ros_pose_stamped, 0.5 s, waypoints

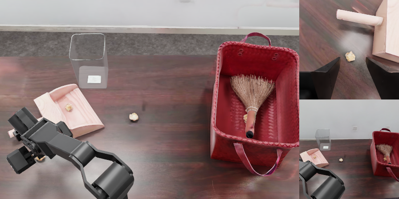R 324 186 68, 43 21 -88, 39 -92 -2, 51. Camera -287 37 1074, 55 -18 -81, -31 -95 0
pose: {position: {x: 0.3244, y: 0.1865, z: 0.0676}, orientation: {x: -0.950, y: -0.190, z: -0.240, w: 0.060}}
gripper: {position: 0.0510}

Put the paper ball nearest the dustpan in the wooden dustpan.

pose: {position: {x: 0.3087, y: 0.1861, z: 0.0552}, orientation: {x: -0.950, y: -0.190, z: -0.242, w: 0.060}}
gripper: {position: 0.0513}
